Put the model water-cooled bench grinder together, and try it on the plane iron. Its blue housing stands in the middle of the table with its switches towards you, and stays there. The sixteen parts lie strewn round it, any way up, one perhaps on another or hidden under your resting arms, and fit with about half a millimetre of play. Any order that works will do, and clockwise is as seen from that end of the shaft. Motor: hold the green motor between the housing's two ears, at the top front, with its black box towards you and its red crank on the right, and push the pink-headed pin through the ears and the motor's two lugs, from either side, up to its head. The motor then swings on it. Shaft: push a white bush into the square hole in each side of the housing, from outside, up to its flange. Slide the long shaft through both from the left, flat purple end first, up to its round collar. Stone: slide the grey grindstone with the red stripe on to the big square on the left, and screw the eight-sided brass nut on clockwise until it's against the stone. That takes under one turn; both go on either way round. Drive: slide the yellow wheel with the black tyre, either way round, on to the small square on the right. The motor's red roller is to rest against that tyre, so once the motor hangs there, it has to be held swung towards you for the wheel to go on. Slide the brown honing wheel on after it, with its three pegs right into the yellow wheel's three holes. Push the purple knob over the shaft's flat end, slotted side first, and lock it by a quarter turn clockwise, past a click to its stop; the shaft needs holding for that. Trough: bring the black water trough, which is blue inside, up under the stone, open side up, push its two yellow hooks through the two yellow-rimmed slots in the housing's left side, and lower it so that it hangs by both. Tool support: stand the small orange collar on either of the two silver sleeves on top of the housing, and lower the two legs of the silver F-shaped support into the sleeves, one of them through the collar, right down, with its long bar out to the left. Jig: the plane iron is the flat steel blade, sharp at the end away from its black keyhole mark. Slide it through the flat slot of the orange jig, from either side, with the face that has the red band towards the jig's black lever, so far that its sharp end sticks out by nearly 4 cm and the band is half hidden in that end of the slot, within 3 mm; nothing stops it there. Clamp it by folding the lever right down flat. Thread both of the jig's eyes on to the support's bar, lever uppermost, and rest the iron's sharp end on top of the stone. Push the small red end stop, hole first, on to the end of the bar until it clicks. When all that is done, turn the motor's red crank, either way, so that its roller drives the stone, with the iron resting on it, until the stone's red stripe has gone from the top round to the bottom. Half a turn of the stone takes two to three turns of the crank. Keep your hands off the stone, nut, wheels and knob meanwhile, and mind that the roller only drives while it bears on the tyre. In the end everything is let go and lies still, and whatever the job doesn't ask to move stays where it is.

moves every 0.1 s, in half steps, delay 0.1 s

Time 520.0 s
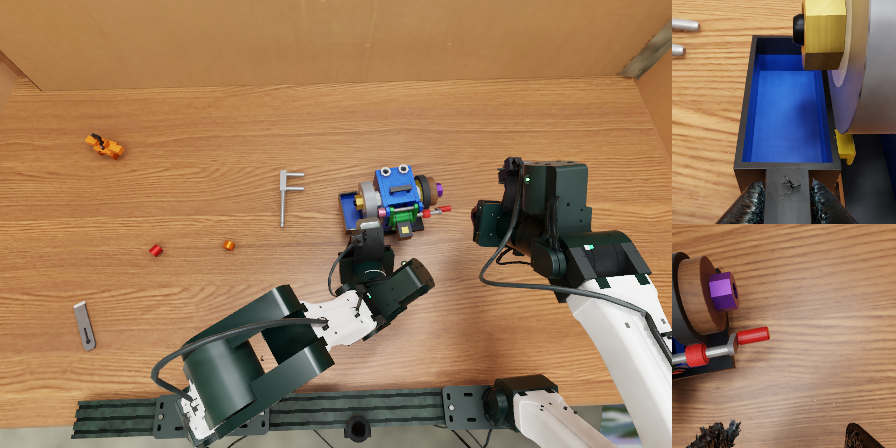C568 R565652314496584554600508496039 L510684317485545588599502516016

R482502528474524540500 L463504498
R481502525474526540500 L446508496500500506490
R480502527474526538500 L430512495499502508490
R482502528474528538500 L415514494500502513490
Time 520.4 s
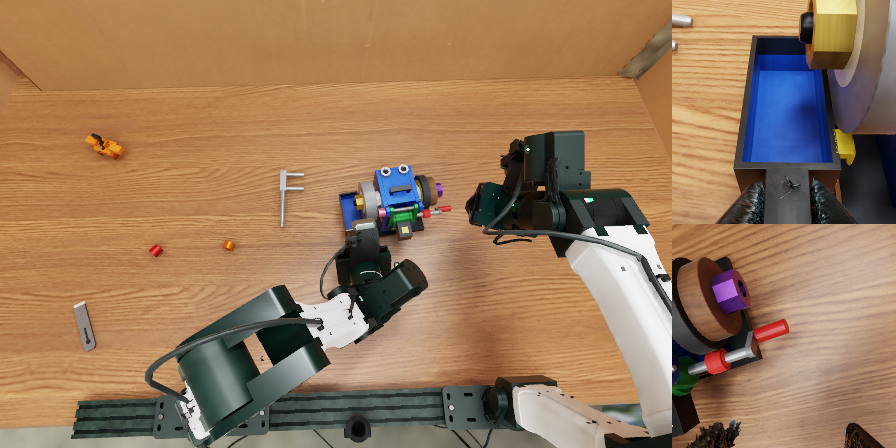C568 R563655318487590541596522481039 L510685317490545589599495513016

R484504528472528537500 L403518494500500519490
R485504526472530537500 L390522494500496523490
R485504526473530535500 L380524493502492526490
R485504526473532535500 L392524495502486526490
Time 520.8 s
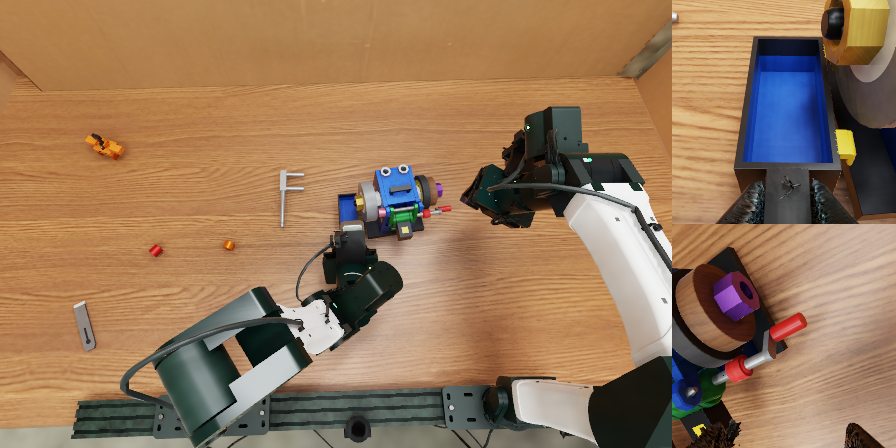C568 R562657321477593528587533464039 L506685316502544590599489503016

R486506527471532535500 L406530495497484528490
R488508528469532534500 L410548492491484531490
R488508528469532534500 L410550490490482530490
R490506528470532532500 L412550491490482528490
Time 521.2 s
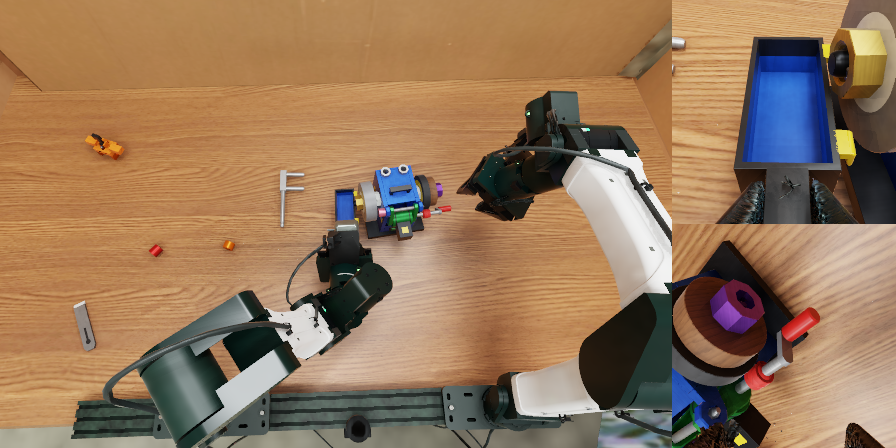C568 R561660325466593517575537445039 L505681317504540591599488501016

R491506526470532532500 L414550492491482526490
R491506526470534532500 L429542492492484525490
R493508527470534532500 L454530493494490517490
R493510527468534531500 L475520493496494511490
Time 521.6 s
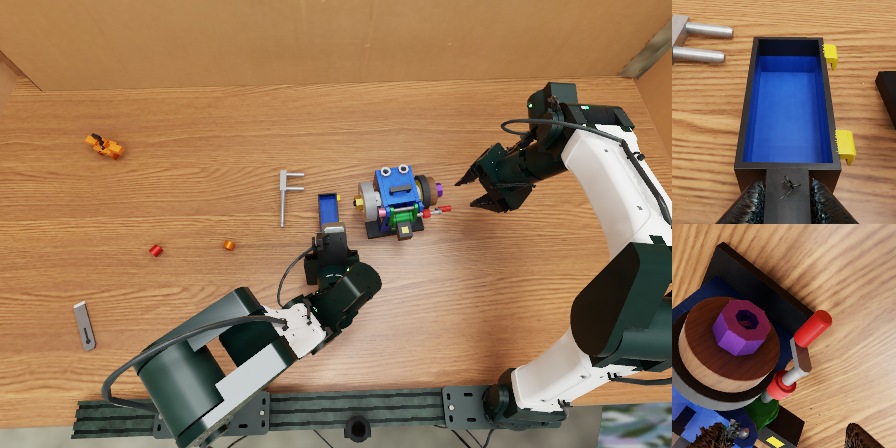C568 R560662328456589508559536428039 L496685316495543590600497507016

R495510528469534529500 L487516495497496508490
R495510528467534529500 L494512498
R495510528467534529500 L498508499
R495504521478526522500
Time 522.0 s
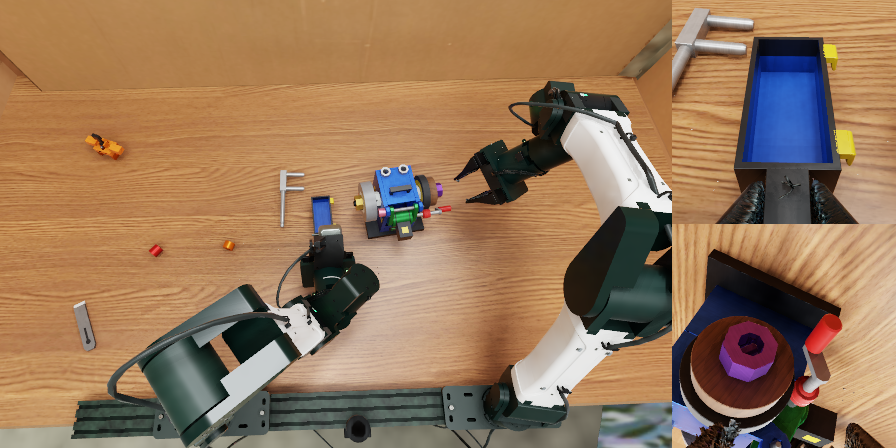C568 R561665332445584501542528414039 L494687315491543590600501510016

R498504518480524521500
R498502518479522518500
R499506521478522520500
R499506515484516516500
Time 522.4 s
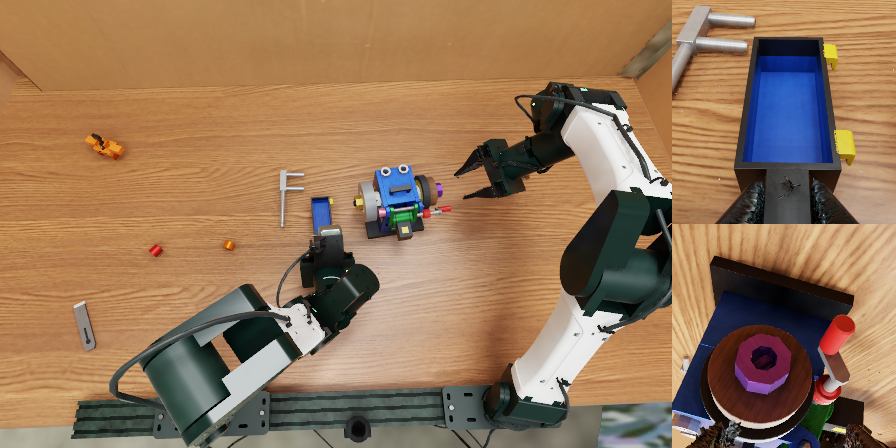C568 R561666334438579498530521407039 L494687315491543590600502510016

R498506512484516516500
R499502515482518515500
R499504515485516514500
R500506513485514512500
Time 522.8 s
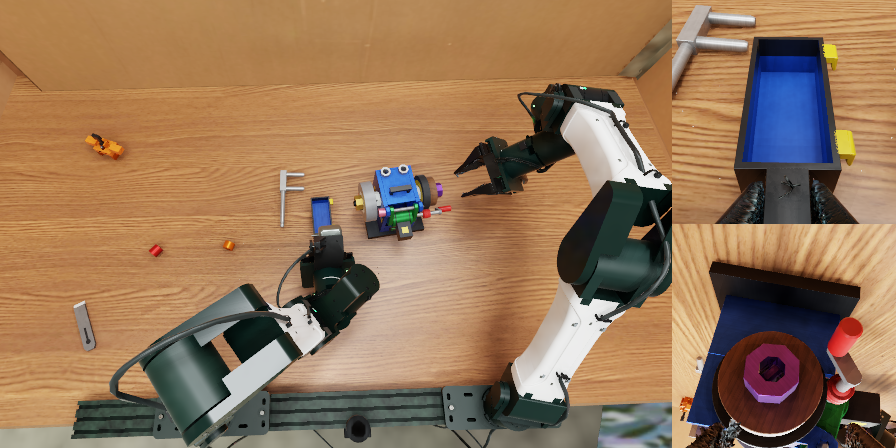C568 R561668336434575497522515404039 L494687315490544590600502510016

R501502511488512511500
R499500508492510510500
R500500506495508509500
R501500504496506507500
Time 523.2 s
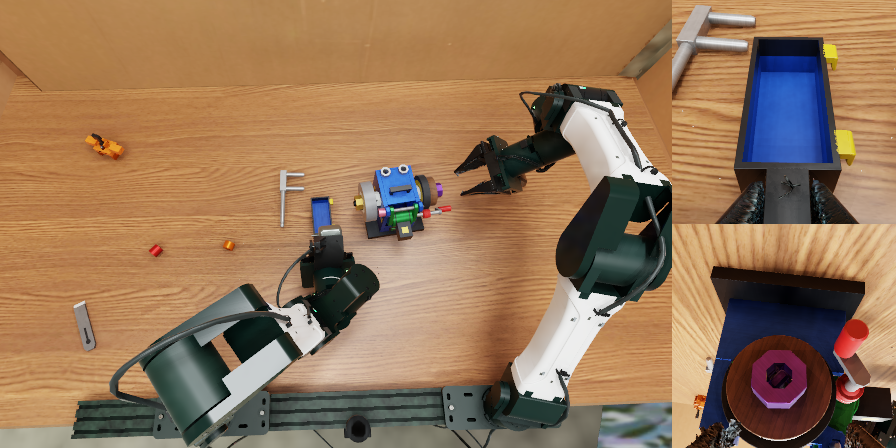C568 R561668337431573496517511402039 L494687315490544590600502510016

R499502504496504505500
R499502504496504505500
hold
hold
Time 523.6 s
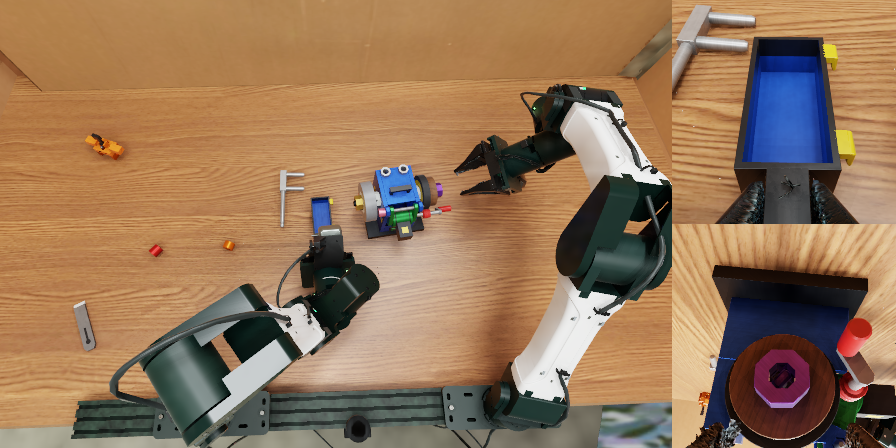C568 R561669337430572497516511402039 L494687315490544590600502510016

hold
hold
hold
hold
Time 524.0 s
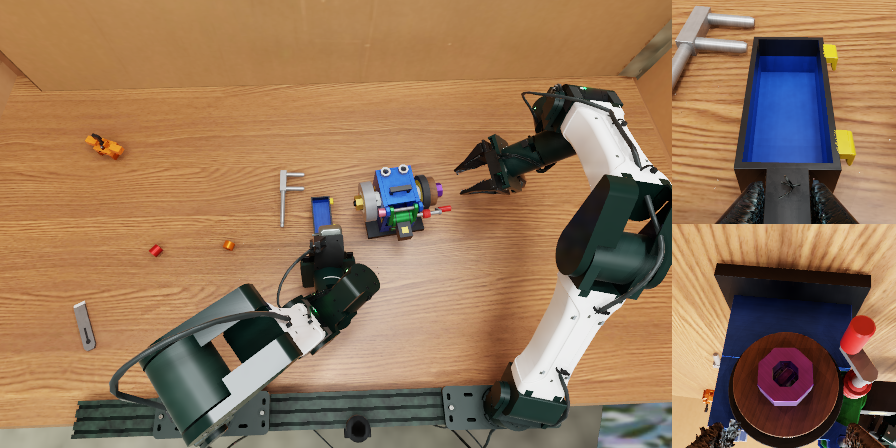C568 R561668337429571497515510402039 L494687315491543590600501510016

hold
R490510499
R477518499500496500500
R468526495
R463534490
R467528486
R473522486
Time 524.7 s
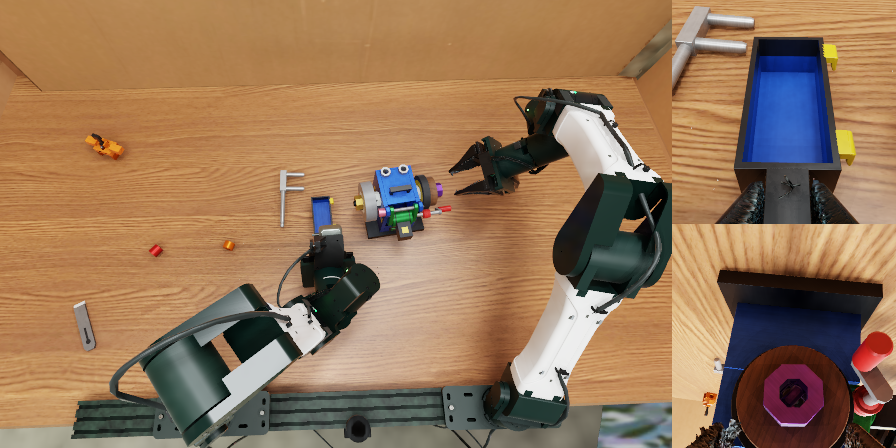C568 R559671338430571497515511402039 L494687315491543590600501510016

R476518490
R474520489
R472518488
R475516487
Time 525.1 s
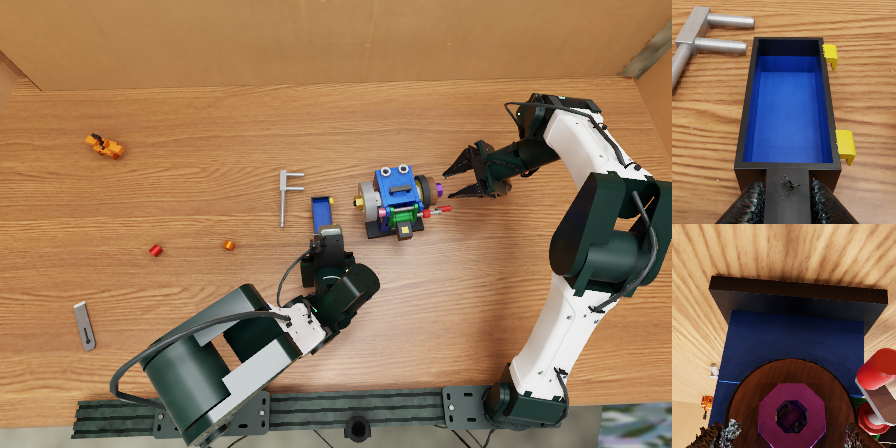C568 R556674338429571497515510402039 L494687315491543590600501510016

R477514488
R477514488
R476512490
R480506489
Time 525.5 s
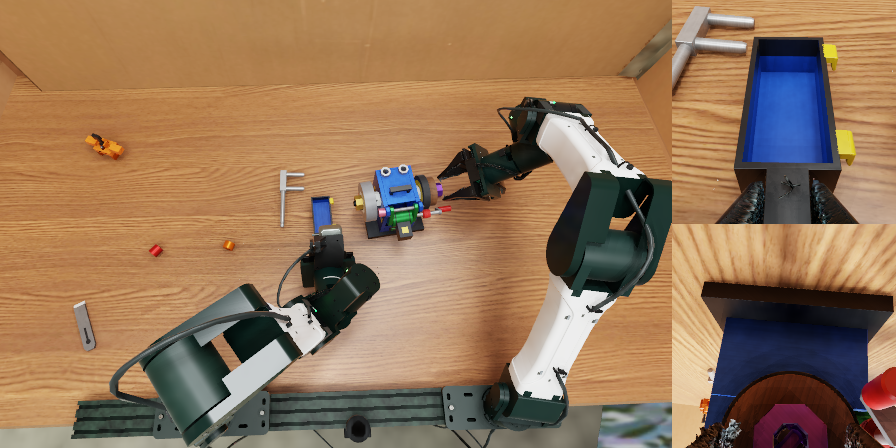C568 R555676338429571497515510402039 L494687315491543590600501510016

R484502490
R487502489
R489502490
R489502490
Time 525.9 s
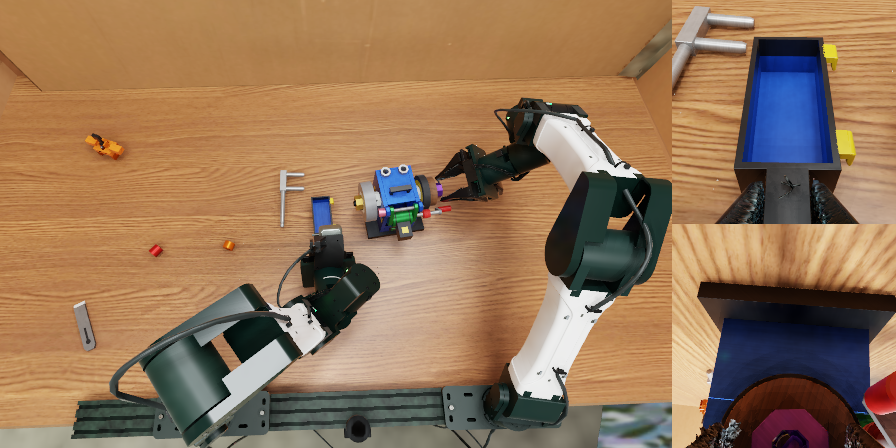C568 R554677338429571496514509401039 L494687315491543590600501510016

R489502490
R490498492
R492494497
R497490501
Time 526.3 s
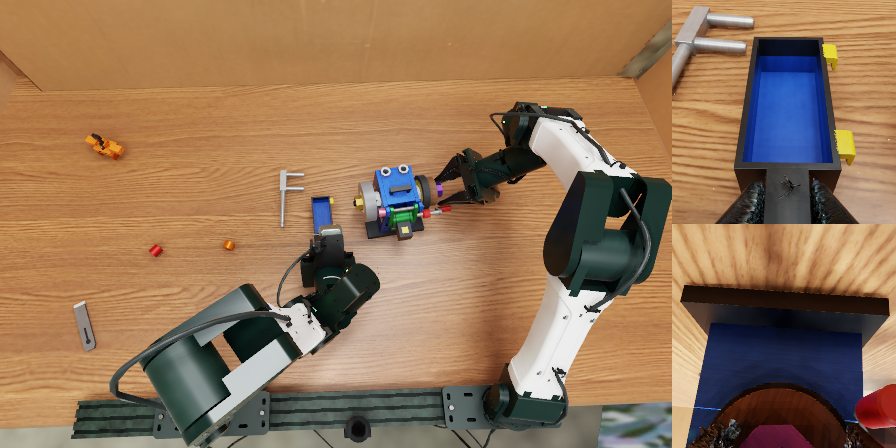C568 R552678336429570495516508402039 L494687315491543590600501510016

R499488502
R500490500
R500490500
R500496500
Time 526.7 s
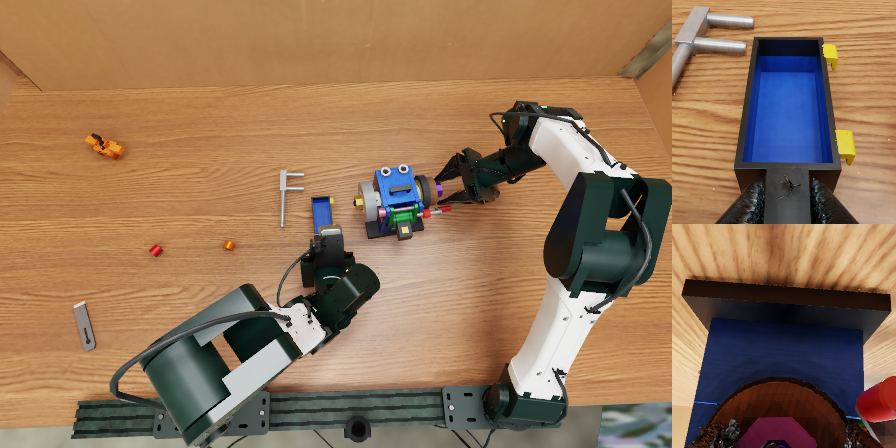C568 R552678336429571495516509402039 L494687315491543590600501510016

hold
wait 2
R500500500500500500492
R500500500500500500492
R500500500500500500484
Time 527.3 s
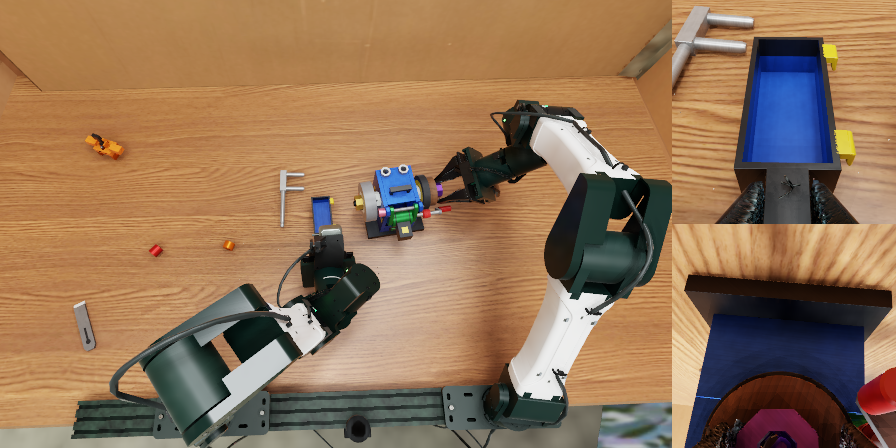C568 R552677336429571496516510402034 L494687315491543590600501510016

R501500498498500499484
R501502498498500499484
R500502500500500500492
R501502498500500500492
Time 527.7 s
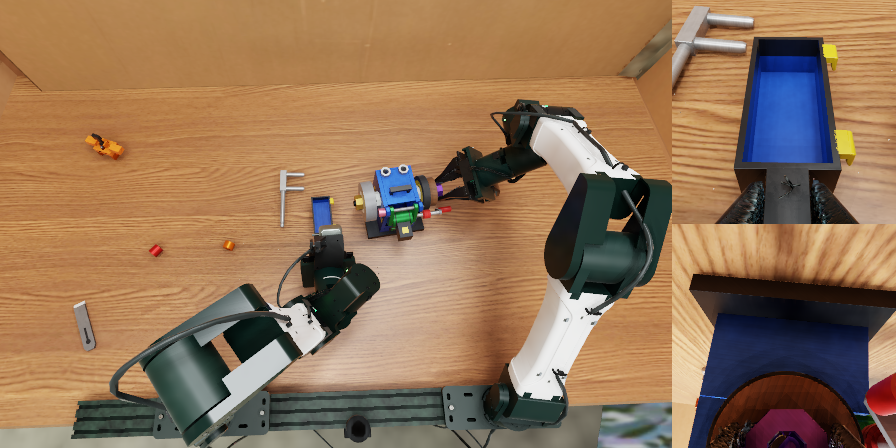C568 R552677337429570496516510402028 L494687315491543590600501510016

R501502498498500499492
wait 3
R498502499
R494502498
R491502497
R487502495500502500490
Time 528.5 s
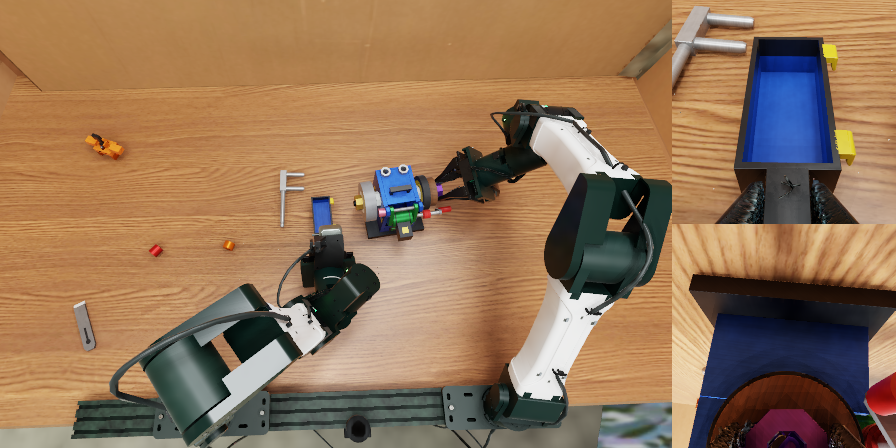C568 R552677337429570496515510402028 L494687315491543590600501510016

R483502494
R479502493
R474502491
R466502488497500501490
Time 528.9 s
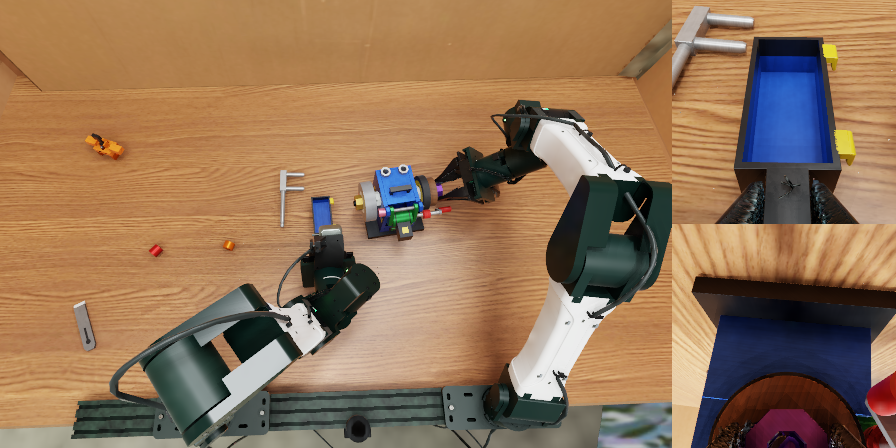C568 R552677337430571498513511401028 L494687315491543590600501510016

R458502486
R453502484
R445504481496498507490
R439502481495498509490
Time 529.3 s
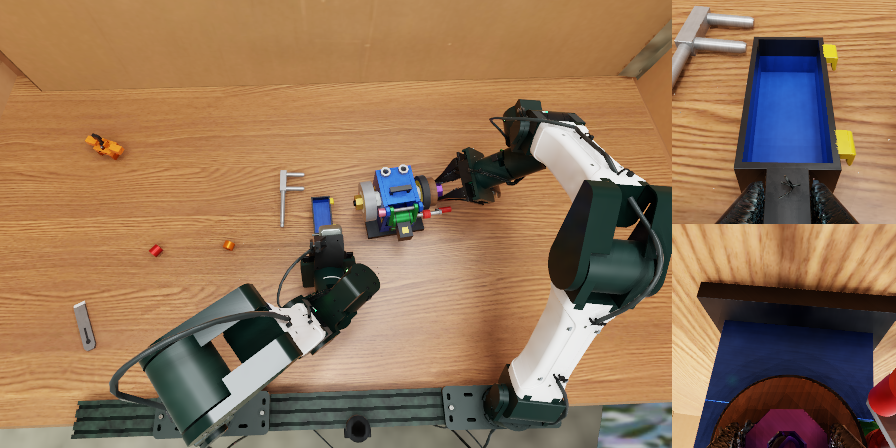C568 R552677337433574502511512401028 L494687315491543590600501510016

R432502477492498512490
R424502474491496514490
R419502472490494516490
R412502472490492518490
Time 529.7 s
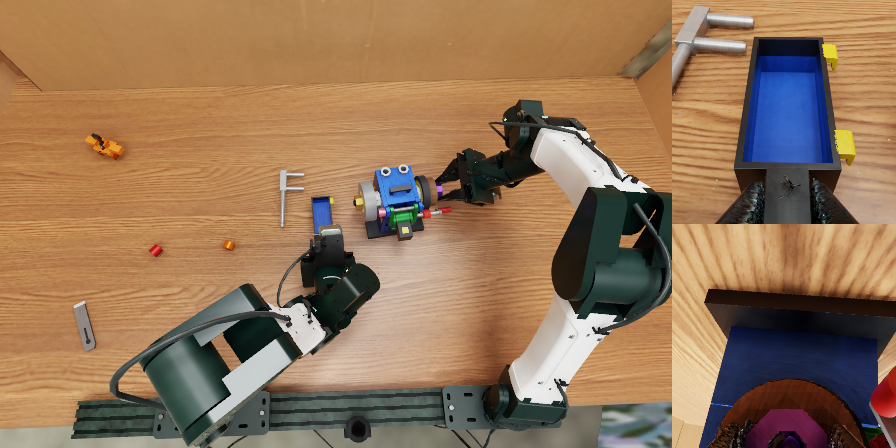C568 R552677337436576506507514401028 L494687315491543590600501510016

R410502471489490520490
R405504469488490521490
R399504467488488523490
R397502467488488523490
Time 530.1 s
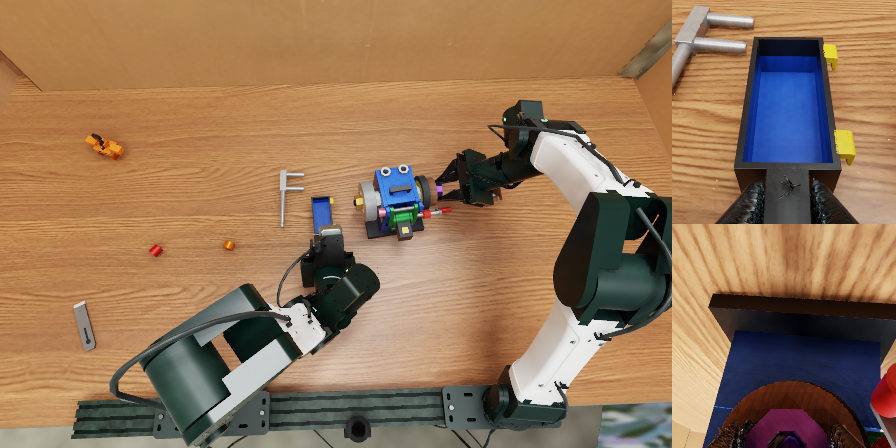C568 R553677337438578508505515401028 L494687315491543590600501510016

R397502467487486525490
R397502467485486526490
R397504467486484529490
R397502467486484529490
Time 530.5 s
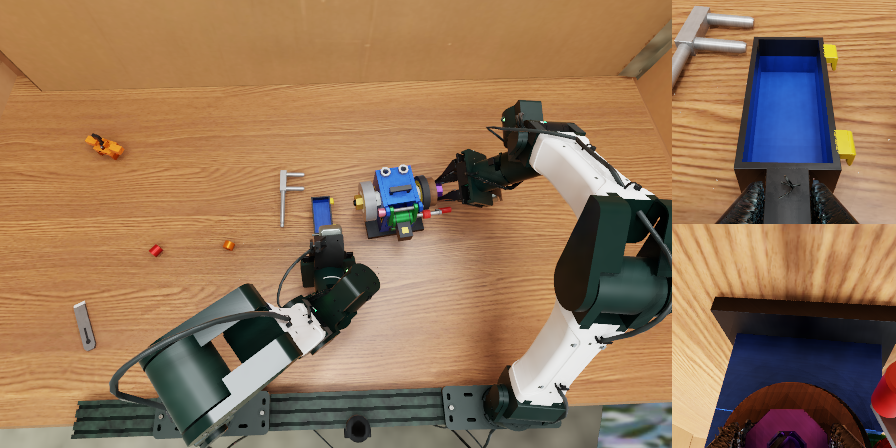C568 R553677337439579510504515401028 L494687315491543590600501510016

R397502467486484529490
R397502467486484529490
R397502467486484529490
R397502467486484529490
R397502467486484529490
R397502467486484529490
R397502467486484529490
R397502467486484529490
R397502467486484529490
R500500500500500500490
hold
R494500498
R494500500
R494500500499498502517
R494500500499500502517
R502492501500500500511
R515484501
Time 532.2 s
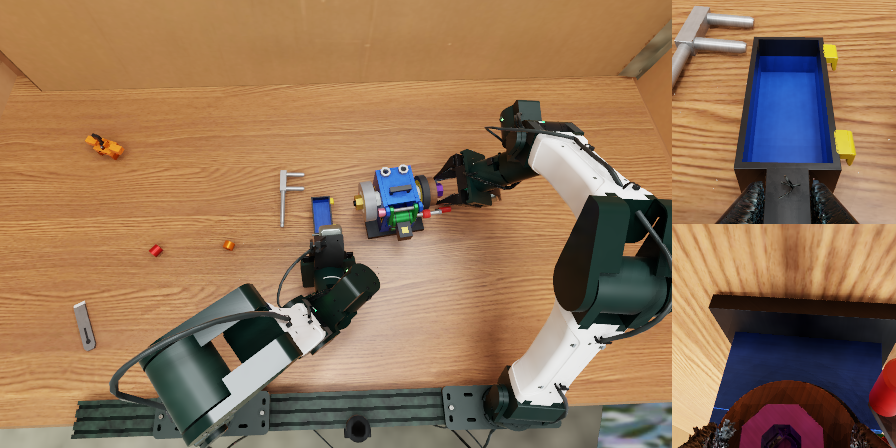C568 R552677337439579509505515401043 L494687315491543590600501510016

R527470501
R535452503
R533460514506500515460
R530476517505500527460
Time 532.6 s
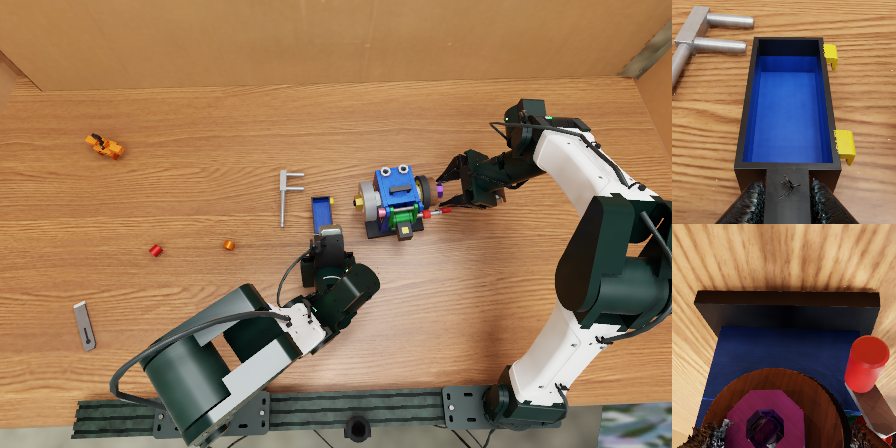C568 R554674335439579507505512401035 L494687315491543590600501510016

R526494509498500537475
R526498517500500544475
R528498518497502546476
R530500519496504547490
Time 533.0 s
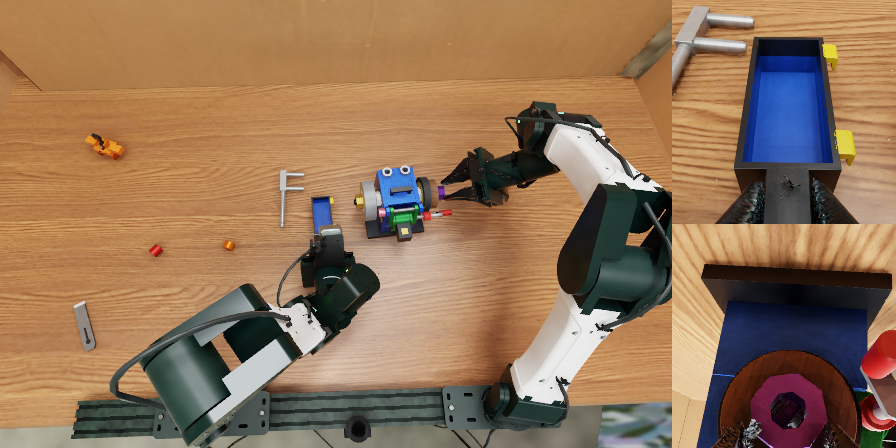C568 R555673335429570503506511401025 L494687315491543590600501510016

R533504520496506547490
R535508521499508546490
R535514522501506545492
R519516524506500544500
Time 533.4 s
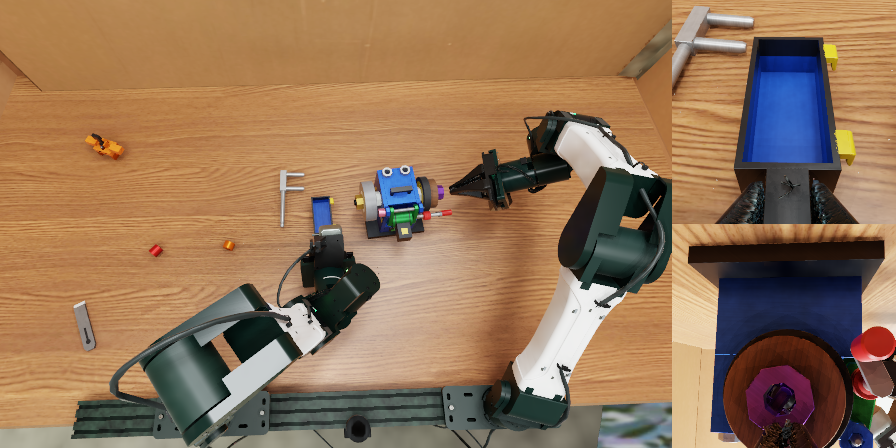C568 R558673335413549499501501400000 L494687315491543590600501510016

R506514525514500532500
R500500500500500500500
R500500500500500500500
hold
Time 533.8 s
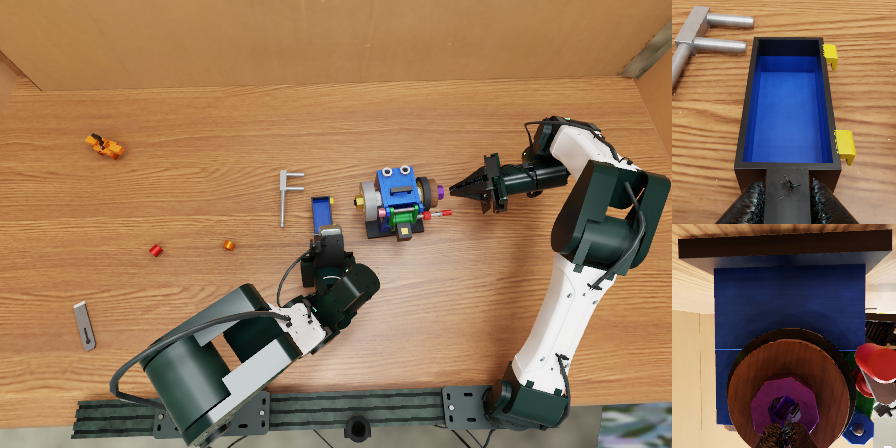C568 R558675336407537498502499400000 L494687315491543590600501510016

R504500501
R505502504
R505502504
R501504504506502502500
R496506507511506504500
R491508508515508505500
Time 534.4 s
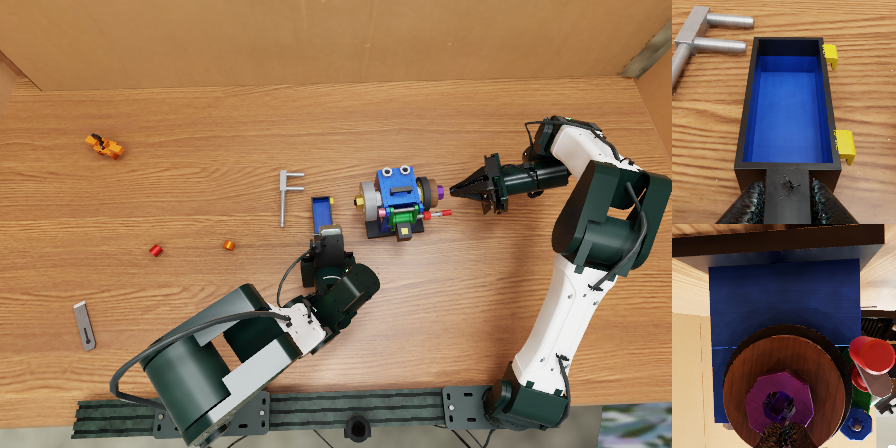C568 R558675335407537498501498400000 L494687315491543590600501510016

R487500506514510507500
R482486504510508508500
R478478503506504508500
R476480502502502507500
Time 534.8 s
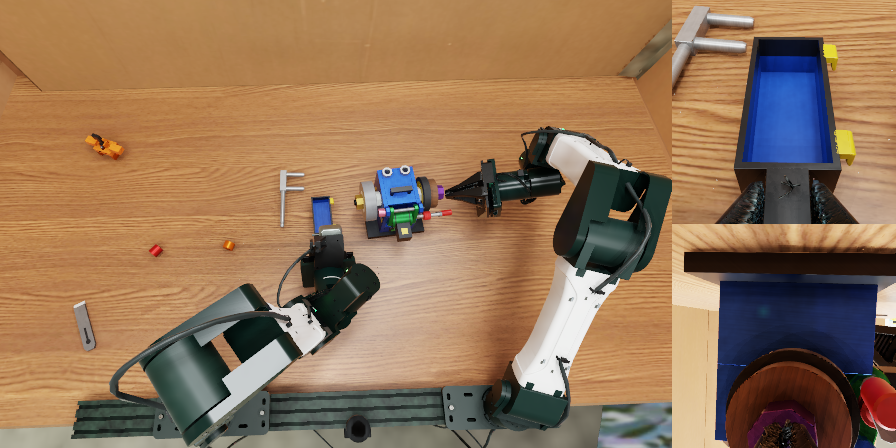C568 R556678335406535503499504400000 L494687315491543590600501510016

R476484502502500507500
R477486500502500507500
R471484498502500507500
R463484496502500507500
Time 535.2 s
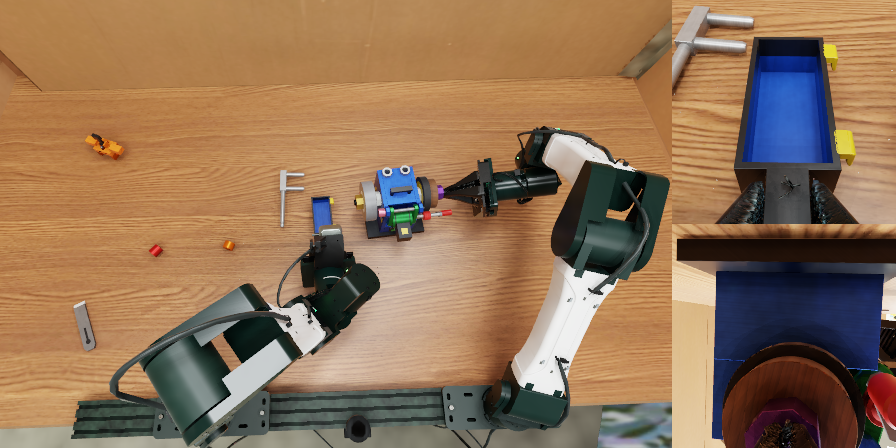C568 R555677336406534503498505400000 L494687315491543590600501510016

R456482493500500506500
R448482491497498508500
R443482487495498509500
R436482484494496511500
